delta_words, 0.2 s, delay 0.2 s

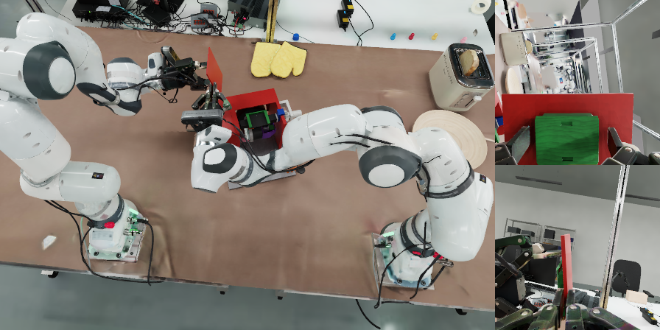R -101 771 666, 4 -12 99, 98 -20 -7, 4. L -108 763 718, 97 -22 -6, -22 -97 -12, 85. Camera 1110, 1 90 44, 100 -1 0

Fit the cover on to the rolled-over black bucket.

R right 1 up 2 tipaway 0 close 4 L left 28 down 5 away 4 tipaway 0 open 1
